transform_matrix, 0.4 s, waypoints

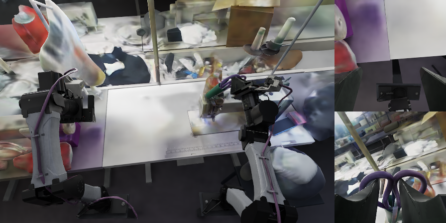R 393 -299 406, 96 5 28, 16 -90 -41, 29. L 280 326 306, 48 0 -88, 2 -100 1, 87. Camera -89 -13 901, 56 -1 -83, -2 -100 -1
right matrix: -0.233 0.163 0.959 0.393 -0.441 -0.896 0.046 -0.299 0.867 -0.412 0.281 0.406; gripper: 0.029
left matrix: 0.876 0.018 0.482 0.280 0.022 -1.000 -0.003 0.326 0.482 0.013 -0.876 0.306; gripper: 0.087

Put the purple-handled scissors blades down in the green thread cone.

right matrix: -0.239 0.170 0.956 0.365 -0.439 -0.897 0.050 -0.299 0.866 -0.408 0.289 0.400; gripper: 0.028
left matrix: 0.876 0.017 0.482 0.280 0.021 -1.000 -0.003 0.326 0.482 0.013 -0.876 0.306
